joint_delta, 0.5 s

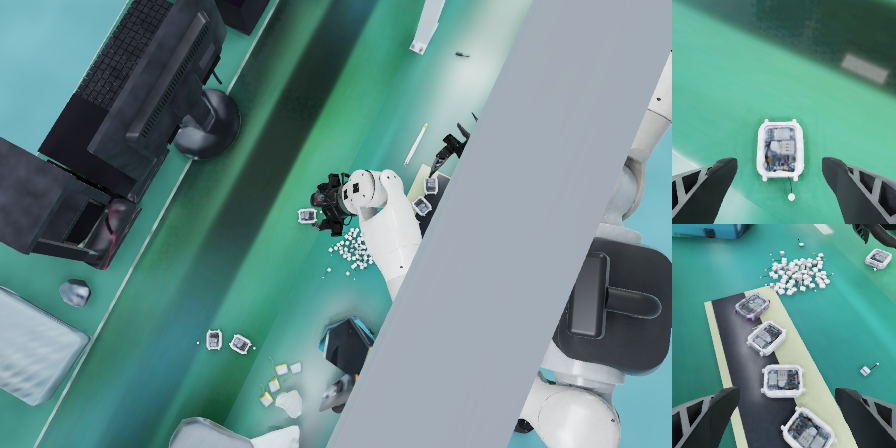R joints -52 30 -3 -136 50 -11 14, 207 -258 100, 46 55 -70, 76 -65 0, 65. L joints 27 -109 -7 -46 -115 8 77, 505 -157 44, 53 9 -84, 17 -98 0, 55. Camera 427 61 1336, 2 -15 -99, -99 -13 0

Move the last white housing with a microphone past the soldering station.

R500500500500500500500501 L503461513611509516427501
